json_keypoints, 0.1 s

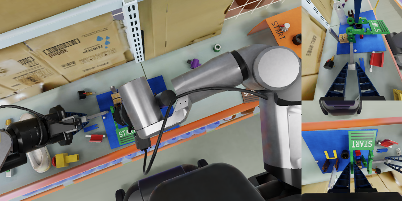R 332 35 72, 16 12 -98, 3 99 12, 8. L 361 192 45, 11 -70 -70, -98 3 -18, 22. Camera 205 11 846, 18 -6 -98, -33 -94 0
{"right": {"points": [313.0, 21.2, 189.4, 331.3, 21.3, 69.9, 332.1, 49.1, 73.4]}, "left": {"points": [348.1, 276.6, 129.9, 340.7, 193.0, 41.7, 381.6, 191.9, 49.2]}}

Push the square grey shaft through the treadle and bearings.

{"right": {"points": [313.7, 24.4, 188.3, 332.4, 28.3, 69.4, 333.0, 48.2, 71.9]}, "left": {"points": [347.8, 276.5, 129.8, 351.2, 192.5, 43.5, 370.8, 192.0, 47.1]}}
